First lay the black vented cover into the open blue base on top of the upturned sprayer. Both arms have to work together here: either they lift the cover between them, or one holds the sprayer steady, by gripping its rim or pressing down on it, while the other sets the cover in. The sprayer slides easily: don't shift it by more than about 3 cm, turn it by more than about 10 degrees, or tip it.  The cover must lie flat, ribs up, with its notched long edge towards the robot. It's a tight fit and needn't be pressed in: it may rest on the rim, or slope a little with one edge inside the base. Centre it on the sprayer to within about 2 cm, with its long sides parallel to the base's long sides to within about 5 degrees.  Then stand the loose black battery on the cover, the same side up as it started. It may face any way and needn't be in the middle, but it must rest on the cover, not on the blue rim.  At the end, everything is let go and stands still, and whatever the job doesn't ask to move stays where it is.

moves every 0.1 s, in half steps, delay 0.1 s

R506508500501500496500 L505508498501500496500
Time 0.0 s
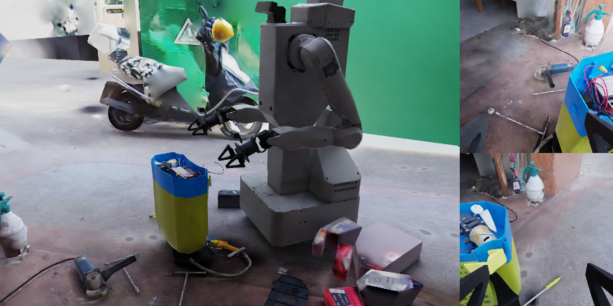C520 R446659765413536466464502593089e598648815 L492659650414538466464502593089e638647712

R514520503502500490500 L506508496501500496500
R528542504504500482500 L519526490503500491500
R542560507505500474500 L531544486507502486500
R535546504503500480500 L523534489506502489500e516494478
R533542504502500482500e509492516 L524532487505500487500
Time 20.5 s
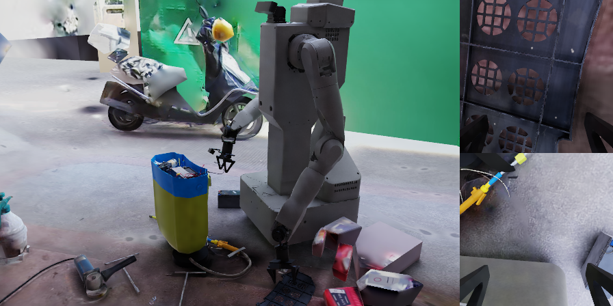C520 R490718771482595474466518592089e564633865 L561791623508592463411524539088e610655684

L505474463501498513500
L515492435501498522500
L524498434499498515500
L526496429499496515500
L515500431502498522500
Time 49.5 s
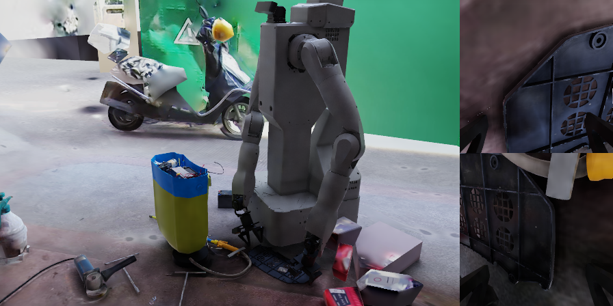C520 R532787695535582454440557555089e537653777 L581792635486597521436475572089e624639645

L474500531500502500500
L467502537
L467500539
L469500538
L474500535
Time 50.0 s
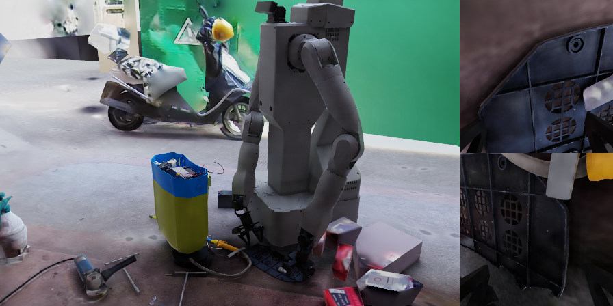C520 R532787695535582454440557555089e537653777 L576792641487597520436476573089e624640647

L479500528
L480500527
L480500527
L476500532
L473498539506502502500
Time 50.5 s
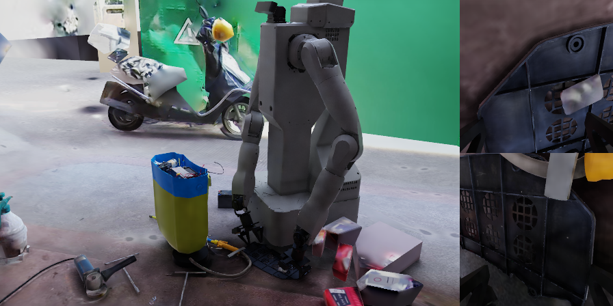C520 R532787695535582454439557555089e536653776 L573793645488597519436478574089e623641648

L469498544506502502500
L463498544505500504500
R505500498 L462498539505500504500
R507498494 L461496543506500507500
R507498494 L462494539508500507500e498510518
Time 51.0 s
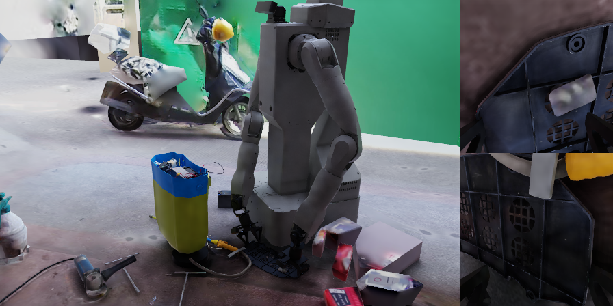C520 R530788697534583455439556556089e536653777 L572793648490598517436481575090e623642650

R507496492 L465494538508500507500
R514490486501498496500 L475492538510498508500
R518486479502496494500 L484490532511500506500
R524480470502496494500 L486486527511500506500
R529474462501496492500 L487484517508500507500
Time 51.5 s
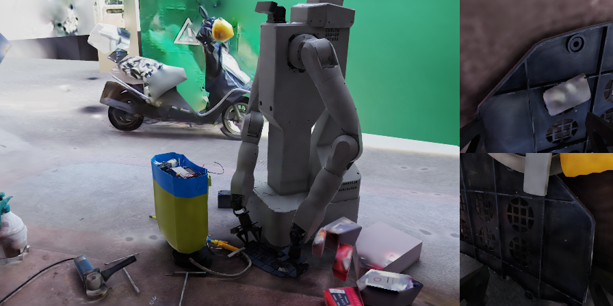C520 R530789698535584459438554557089e536653776 L571792648490598518437480575090e624642650

R532470454499494491500 L492482510506498507500
R532468452499496491500 L496484511507498505500
R523474455496500492500 L483488513507502505500
R516480461494506493500 L467492514506506507500
R509484465493510491500 L447494506507510509500
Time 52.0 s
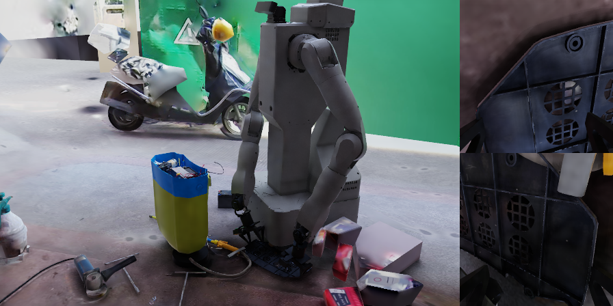C520 R534786694539584463438554558089e536653775 L574790645491598517437481575090e626640648

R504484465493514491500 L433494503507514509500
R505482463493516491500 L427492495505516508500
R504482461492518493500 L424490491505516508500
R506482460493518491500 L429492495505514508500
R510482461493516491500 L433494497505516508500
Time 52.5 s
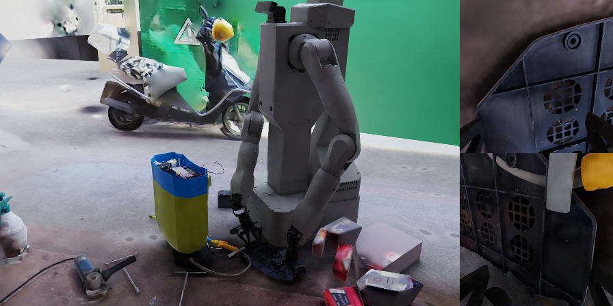C520 R531785692537583457448556564089e537652774 L566790638491598518448480583090e619640645

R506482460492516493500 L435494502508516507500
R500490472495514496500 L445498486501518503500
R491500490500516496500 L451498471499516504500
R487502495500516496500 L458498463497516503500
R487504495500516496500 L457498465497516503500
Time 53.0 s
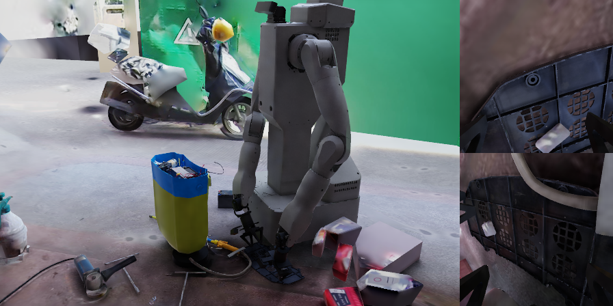C520 R532780682536576446461564566089e539652772 L552789637489596524462474588090e608642643

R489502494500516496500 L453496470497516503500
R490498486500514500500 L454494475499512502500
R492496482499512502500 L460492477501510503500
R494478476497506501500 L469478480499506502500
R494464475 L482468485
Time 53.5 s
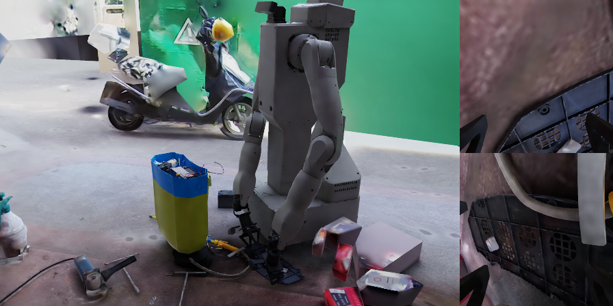C520 R529781680530576442469565570089e540652771 L543788630490597524472474592090e600641641

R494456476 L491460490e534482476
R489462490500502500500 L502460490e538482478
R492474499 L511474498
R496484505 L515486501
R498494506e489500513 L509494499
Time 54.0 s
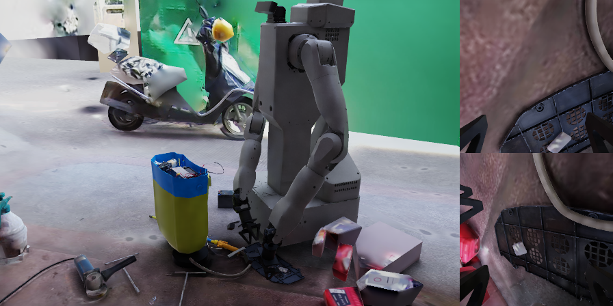C520 R528770672529574439470567568089e541654778 L539779628489597523473475593090e605638636

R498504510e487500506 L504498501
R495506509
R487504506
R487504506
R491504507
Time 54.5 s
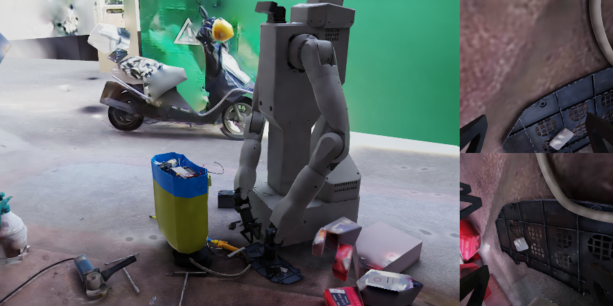C520 R530769673531574440471567568089e540654780 L540778627490597523473475593090e606637636

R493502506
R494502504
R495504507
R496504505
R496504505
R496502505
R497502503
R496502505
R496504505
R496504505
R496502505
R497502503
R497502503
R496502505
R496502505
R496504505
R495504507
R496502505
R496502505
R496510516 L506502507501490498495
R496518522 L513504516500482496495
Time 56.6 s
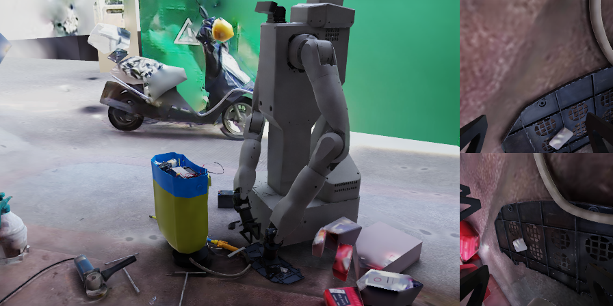C520 R529770673530574440471567568089e540654780 L540778627490597523472475593089e606637636

R495528537506498502500 L528510534498474493490
R495536547509498503500 L538512546499468491493
R495538554509498503500 L545516557502466490488
R495540554509498505500 L546516555502466490492
R497540554509498505500 L539514551503464491489
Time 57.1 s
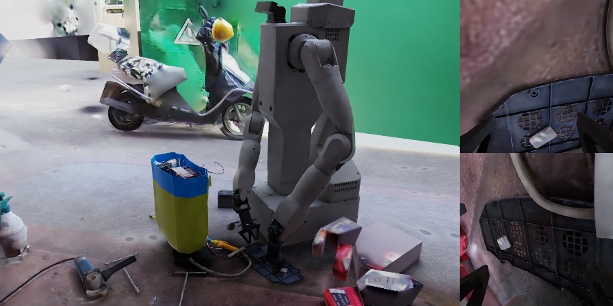C520 R528775681529577443469564570089e539654781 L546780634491598518446480582072e614640642

R498538551509498503500 L533512548503464491493
R498528540506500502500 L535514545502466490488
R500522530506498502500 L534514547503466492492
R500514517 L533514548503464492489
R502506507 L534512547503464491493
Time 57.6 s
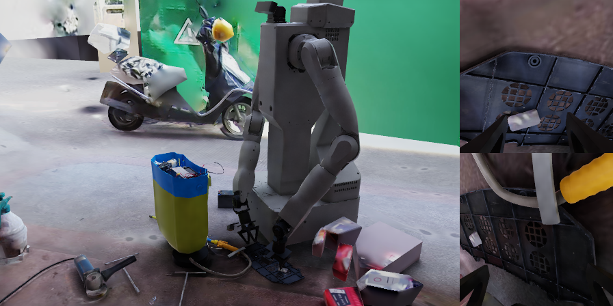C520 R527783690527581448467559574089e539655783 L553782643493598516421484560053e622643652

L534512547505464491489
L532512546505464493493
L533512542505464493489
L533512544505464493493
L533512544507464494488
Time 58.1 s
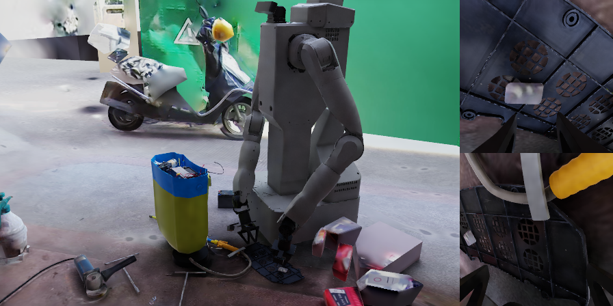C520 R527783692527581448467558574089e539655783 L561785652494598518405489531034e628646663

L530512545507464494492e521510559
L533512544507464492489e518510560
L533512548509462493493
L533512550508464495489
L534512547507464494493
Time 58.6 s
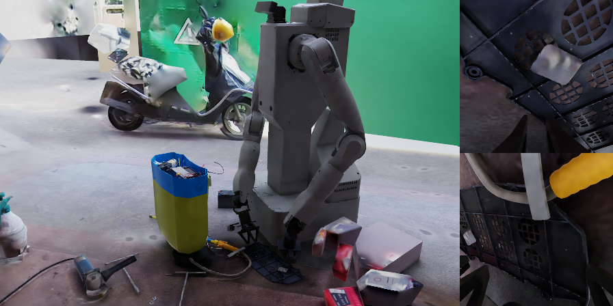C520 R528783692528581448467558574089e539655783 L568787661493597522400494497015e632648675

L532512541508464495493
L530512541508464496500
L523520530505474498494
L519528524505482498500
L510528508503492499500
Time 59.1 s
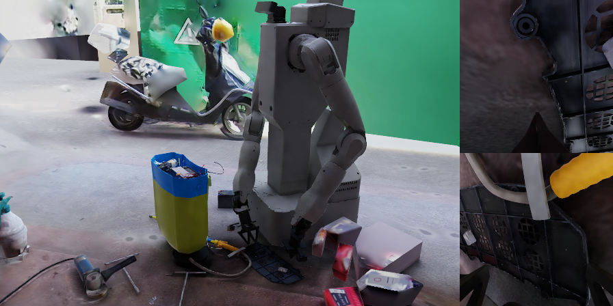C520 R528783692528581448467558574089e539655783 L575790670490596526405498470000e635648685

L497524497
L479512488
L466502481
L468500476497504503500
L477500470495508502500
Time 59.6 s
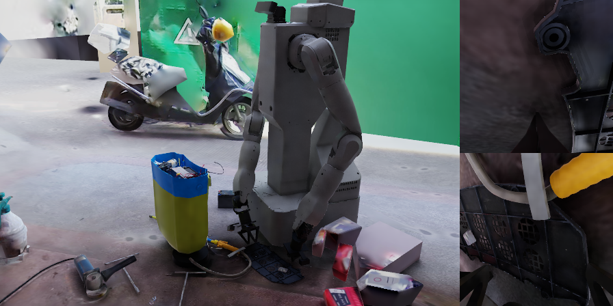C520 R528783692528581448467558574089e539655783 L575794670490596526406499467000e631650685

L483500464494508500500
L483500460494508500500
L481500459495508502500
L477498459495510502500
L475498459494508504500
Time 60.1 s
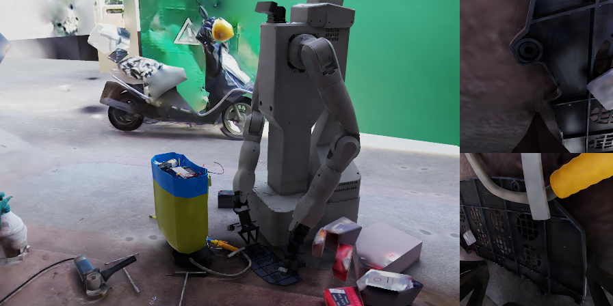C520 R528783692528581448467558574089e539655783 L571794664491597524404497473000e627651681

L476498461494508504500e478504490
L476500461495508502500e478504490
L476500466495508502500
L477498475495508502500
L487496478495506502500
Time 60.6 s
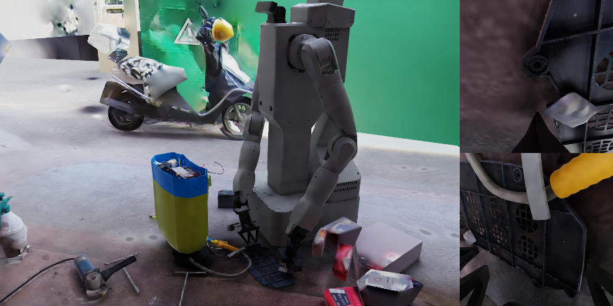C520 R528783692528581448467558574089e539655783 L568795656491597521402495480000e624651678

L499478485
L507462492
L497460486496514505514
L506472479492528504509
L502484467492536505514
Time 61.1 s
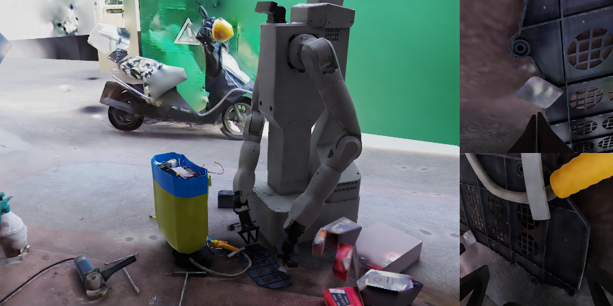C520 R528783692528581448467558574089e539655783 L564788654489597519401491488006e628649676

L489490460491536507506
L487496461491536507513
L477494459492536510510
L475494457494536511514
Re490500505 L483494453492536510509
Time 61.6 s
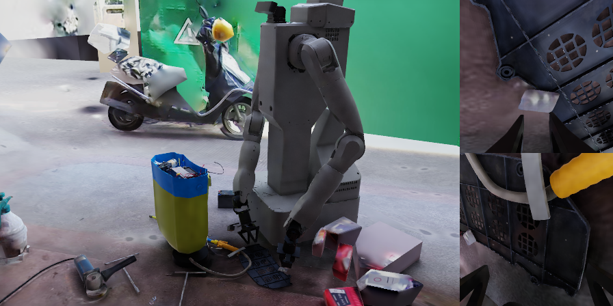C520 R528783692528581448467558574089e539655783 L563787648488598518403484520025e629647667

Re490500505 L486494452492538510514
R493500502 L484494456494536511510
R487500501 L484496456497536509514e479492465
R489500502 L481494454496536511509e477492464
R495500502 L481496459496536511514
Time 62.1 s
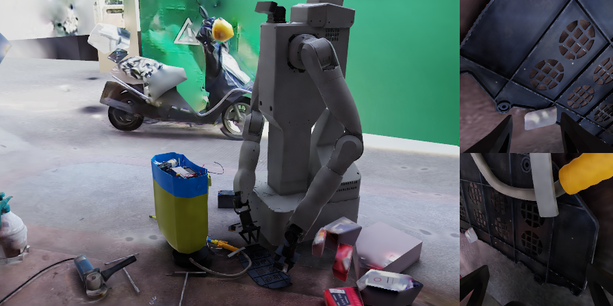C520 R529783691528581448466559573089e538654783 L561786641485597519417477551046e625644657

L484494458496536511510
L482494451497536509514
L481492448498536510510
L476492449498536512514
L473492452500534513510
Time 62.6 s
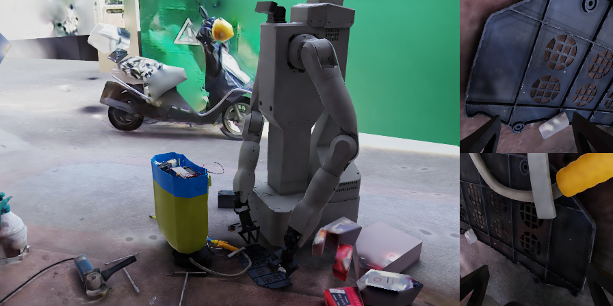C520 R528783691528581448466559574089e538654783 L558786634483595526440469574067e619642648

L482494463497520508506
L483496466498516506510
L484496475502518507510
L494498476500520504506
L489496477498514506500
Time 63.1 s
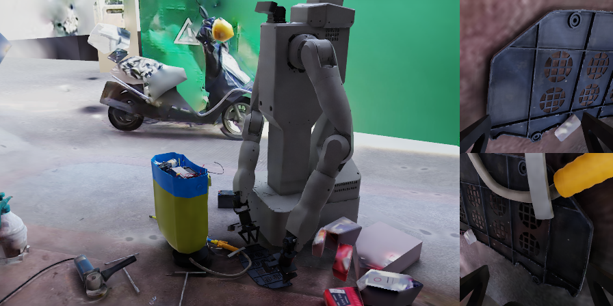C520 R528783691528581449466558574089e538654783 L556785628483594531458465584083e611641643

L485496477500514506506
L487496478502516505506
L486496476500516504500
L486496480499510504500
L488498491
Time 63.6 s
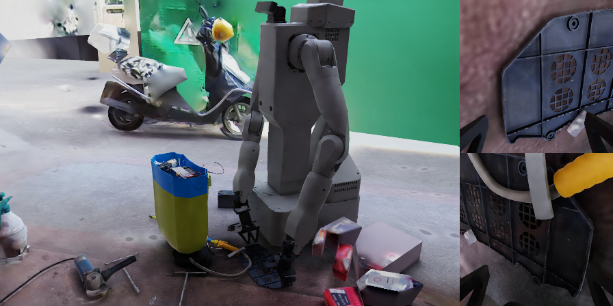C520 R528783691528581448466558574089e538654783 L554785624483593534470463588089e606641641

L494500498
hold
hold
hold
hold
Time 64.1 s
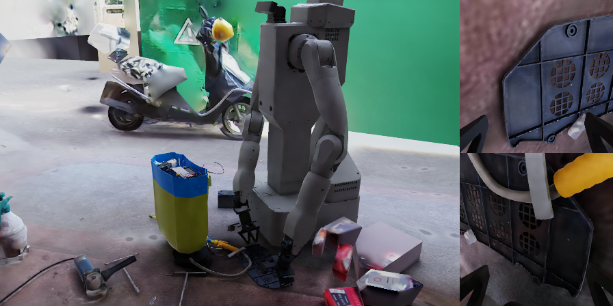C520 R528783691528581449466558574089e538654783 L553785624483593534471463588089e605641641

R498504499499502502500 L502502505
R497508501 L504506508504500501500
R498508499 L503508510
R500510500 L502512511
R502510494 L498512510504500501500
R499504491 L495508509
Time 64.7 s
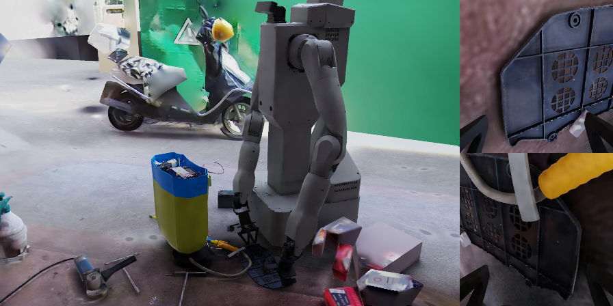C520 R527786693526581448467558574089e538654781 L555787625483592536471460587089e604642643

R503504492 L490508503
R503506497 L494510500
R503506497 L495510496
R503504497 L494508500
R502502494 L493506502
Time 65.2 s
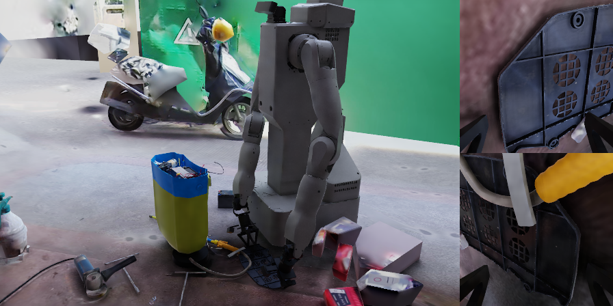C520 R527787692526581448467558574089e538653777 L555789626482591537471459587089e599644646

R502502494 L493506502
R501500496 L494504500
R501498496 L496504500
L496504500
L496504499
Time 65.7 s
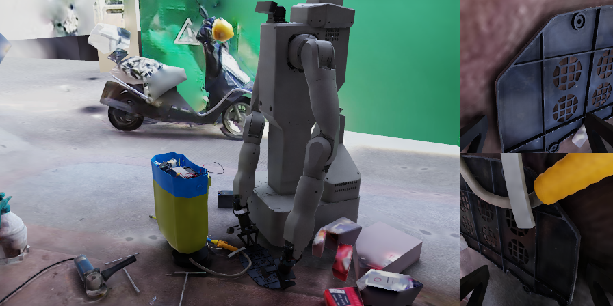C520 R527788692526581448467558574089e538653775 L554790626482591537472459587089e596645647

L494502500
L494502500
L493504502
L493504502
L500500500500500500500
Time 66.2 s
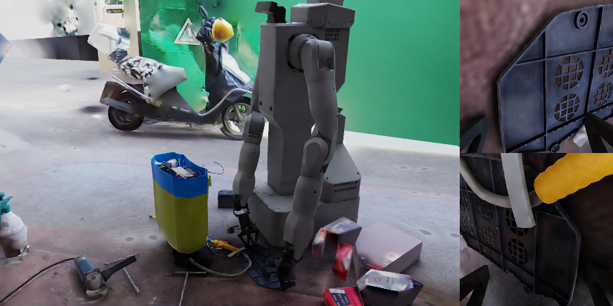C520 R527788692526581448467558574089e538653775 L555791626482591538471458586089e594646649

L500500500
L501498498
hold
hold
hold
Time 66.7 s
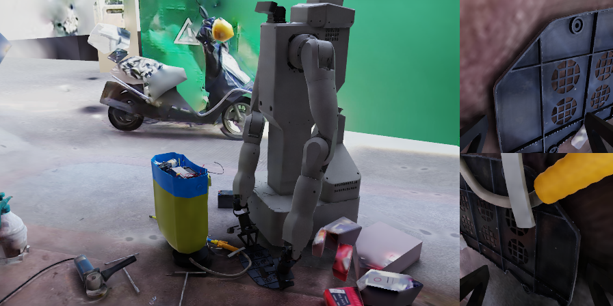C520 R527788692526581448467558574089e538653775 L553790627482591538472458587089e594645648

L503500497
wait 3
L499500502
L499498504
R501500496 L498498510497500501500
R502500494 L499498515
R504498489 L499500521
